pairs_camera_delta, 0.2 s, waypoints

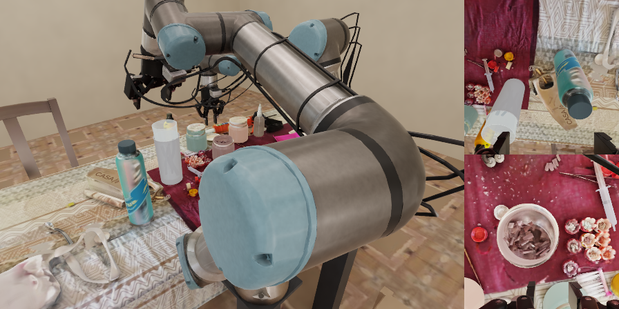R -97 -149 1282, 0 87 50, -90 22 -38, 39. L -215 -141 763, -30 58 76, -74 36 -57, 87. Camera 688, 0 -86 -50

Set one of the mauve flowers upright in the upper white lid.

R: position x=-2 y=+3 z=+2 rotation rx=+0.0 ry=-0.4 rz=-0.2 grip=-1 | L: grip=+1
